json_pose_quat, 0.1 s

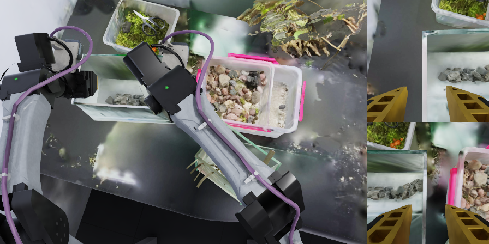R 437 54 163, 47 -4 -88, -6 -100 1, 41. L 460 301 143, 44 -3 -90, -6 -100 0, 46. Camera 148 -6 863, 27 6 -96, 1 -100 -6
{"right": {"position": [0.437, 0.054, 0.163], "rotation": [0.012, 0.969, -0.030, 0.244], "gripper": 0.041}, "left": {"position": [0.460, 0.301, 0.143], "rotation": [0.008, 0.973, -0.029, 0.228], "gripper": 0.046}}

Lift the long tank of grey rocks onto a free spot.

{"right": {"position": [0.448, 0.062, 0.131], "rotation": [0.002, 0.972, -0.027, 0.233], "gripper": 0.030}, "left": {"position": [0.466, 0.303, 0.129], "rotation": [0.001, 0.971, -0.027, 0.237], "gripper": 0.033}}
